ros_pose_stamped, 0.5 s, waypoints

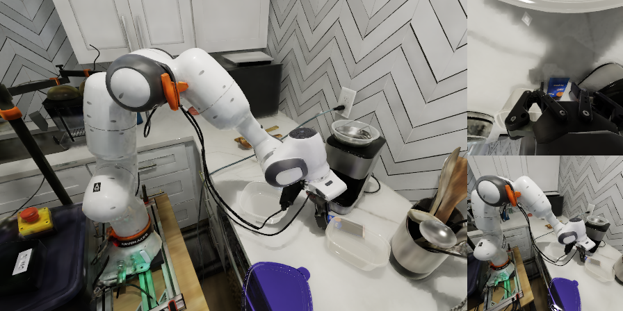R 578 -296 11, 28 -23 -93, 76 65 7, 70. Camera 107 -560 593, 36 73 -58, 89 -46 -2
pose: {position: {x: 0.5779, y: -0.2962, z: 0.0110}, orientation: {x: 0.419, y: 0.889, z: -0.043, w: 0.179}}
gripper: {position: 0.0696}

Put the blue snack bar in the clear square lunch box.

pose: {position: {x: 0.5768, y: -0.2915, z: 0.0116}, orientation: {x: 0.416, y: 0.890, z: -0.040, w: 0.181}}
gripper: {position: 0.0703}
